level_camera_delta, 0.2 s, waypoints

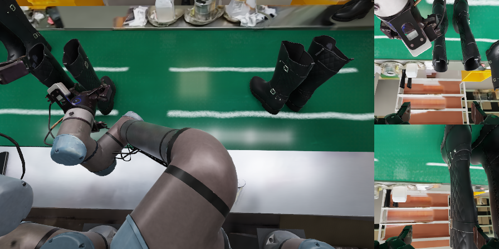R -356 510 454, -16 23 96, -99 -2 -17, 88. L -417 296 334, -1 42 91, -100 0 -1, 88. Camera 780, -2 88 48, 100 2 0

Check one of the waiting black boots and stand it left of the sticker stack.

R562458487497502499500 L500500500500500500501
